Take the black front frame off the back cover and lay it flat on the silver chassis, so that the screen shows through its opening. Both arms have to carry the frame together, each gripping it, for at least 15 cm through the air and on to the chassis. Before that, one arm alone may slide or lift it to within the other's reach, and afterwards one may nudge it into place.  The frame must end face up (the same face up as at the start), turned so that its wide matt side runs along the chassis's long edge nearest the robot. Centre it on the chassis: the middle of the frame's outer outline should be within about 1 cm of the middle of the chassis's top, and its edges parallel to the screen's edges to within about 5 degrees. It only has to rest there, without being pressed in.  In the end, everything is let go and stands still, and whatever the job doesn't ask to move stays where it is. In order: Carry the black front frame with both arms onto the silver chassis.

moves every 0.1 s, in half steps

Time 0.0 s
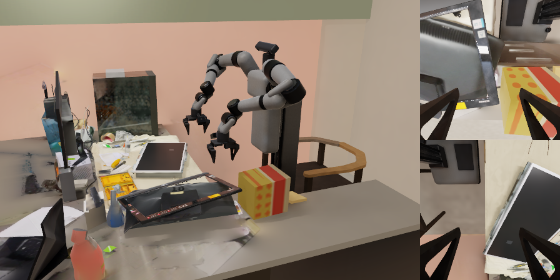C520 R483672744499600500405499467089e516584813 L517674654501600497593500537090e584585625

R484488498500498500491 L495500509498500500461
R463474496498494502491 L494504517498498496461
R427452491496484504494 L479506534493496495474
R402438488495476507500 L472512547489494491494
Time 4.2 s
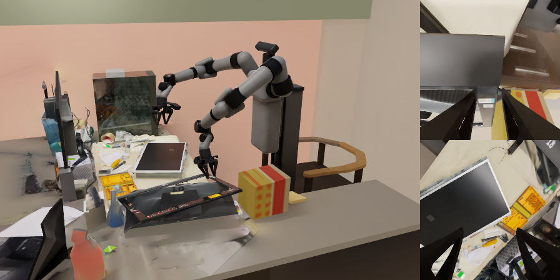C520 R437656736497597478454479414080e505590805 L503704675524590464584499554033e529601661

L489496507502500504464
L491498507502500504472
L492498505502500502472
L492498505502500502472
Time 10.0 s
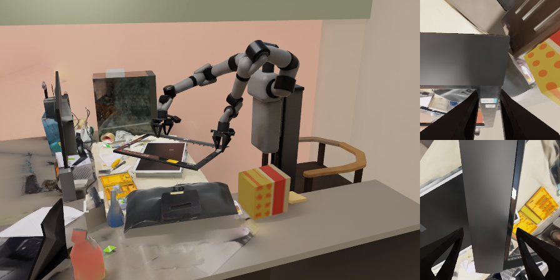C520 R437674737497598478454479414073e503598803 L514672680485595472588500453029e553551662

R500502500500500500460
R500500500500500500460
R500500500500500500460
R500500500500500500460
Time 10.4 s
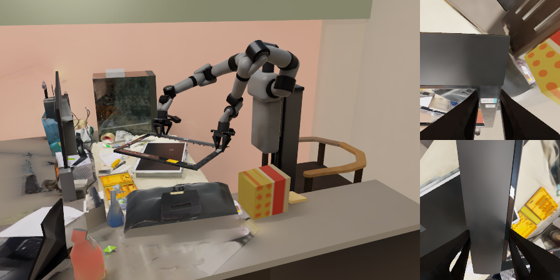C520 R437674737497597478454479414054e503598803 L514672680485595472588500452029e553551662

R500500500500500500460
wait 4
R508502515500506500490 L494502499500506500490
R513504529500512500490 L490504497500512500490
R526506560500522500490 L476506498500522500490
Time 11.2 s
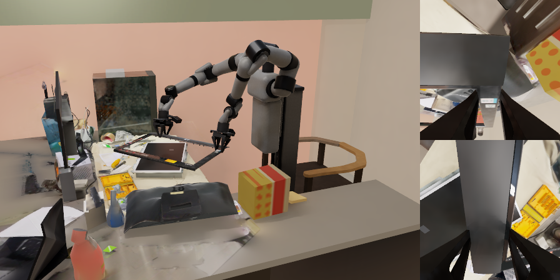C520 R438674740496597478450479416054e506596806 L512673680484595473585500448029e552551662

R536508579500530498490 L466508501500532500490
R548512602500540498490 L448512505500540500490e493516487
R555514609500546498490 L438516506500546500490e486524481
R561520613502548498490 L427522515502548498490
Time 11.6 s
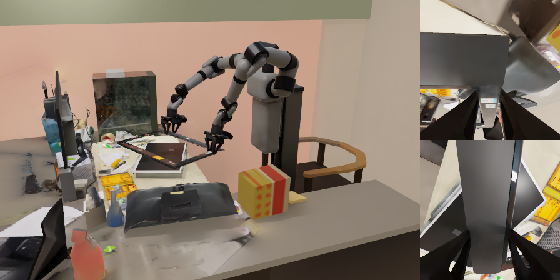C520 R447677758490597479428479434053e516587816 L502675680477595478567500426029e550554661

R559520609502548500490 L422526520500546498490
R552522603502548500490 L408530529500546500490
R552526601502548500490 L403534538500548498490e451560495
R549534592502546498490 L398540546500546498490e445574495
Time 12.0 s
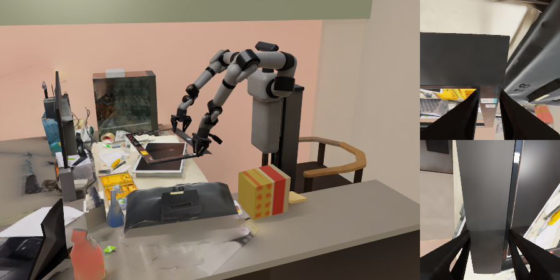C520 R457682778483597484410478461053e526579821 L482680686471595488539500408029e541563663

R549538586502544498490 L401546554502544498490
R542544578502540498490 L405552558500540498490
R534546575502538500490 L404552566500538500490
R523554570502532500490 L411560571500532500490
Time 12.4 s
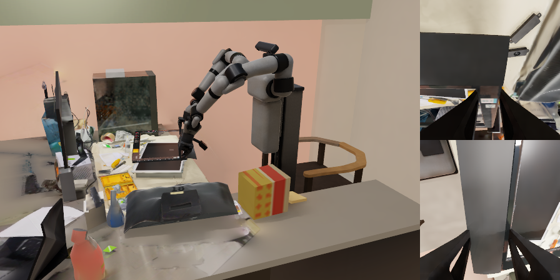C520 R463691792480597489403479488053e528579822 L462690697469595497512501401029e530578670

R521562566500528498490 L421566576500528498490e452604559
R514566557500520496490 L444570566500520498490e465598556
R509570545500512496490 L465572554498512498490
R503558526 L485558534
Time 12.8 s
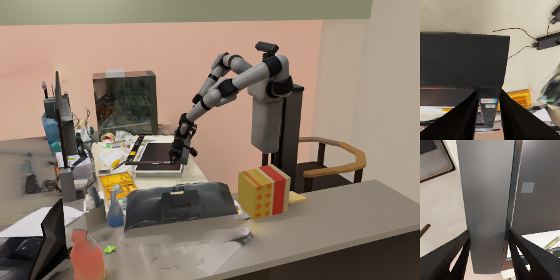C520 R464703803479597492402479500053e526584822 L451702709469595501500501400029e523595680

R504544516 L494544521
R502522504 L499522510
R502510502 L500508504
hold
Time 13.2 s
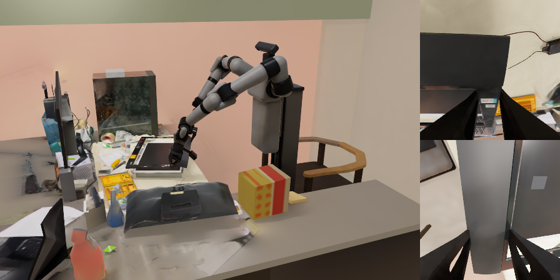C520 R465707805480598492402480500053e524588822 L451706710469595501499501400029e523600683

hold
R502504498 L500502500
R502506498 L502506498
R502508498500500498490 L504510498500500498490
R502508498 L502510498
R502510498500500496490 L502510498
